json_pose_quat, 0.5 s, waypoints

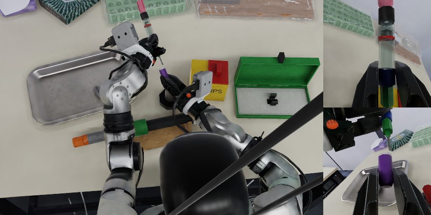R 386 11 169, 81 59 7, 53 -67 -51, 15. L 474 38 220, 88 -35 -31, -11 -79 60, 18. Camera -104 74 908, 48 -5 -87, -11 -99 0
{"right": {"position": [0.386, 0.011, 0.169], "rotation": [0.404, -0.681, -0.030, -0.610], "gripper": 0.015}, "left": {"position": [0.474, 0.038, 0.220], "rotation": [0.297, 0.800, 0.122, 0.507], "gripper": 0.018}}

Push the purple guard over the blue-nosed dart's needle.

{"right": {"position": [0.399, 0.008, 0.171], "rotation": [0.409, -0.669, -0.045, -0.619], "gripper": 0.000}, "left": {"gripper": 0.000}}
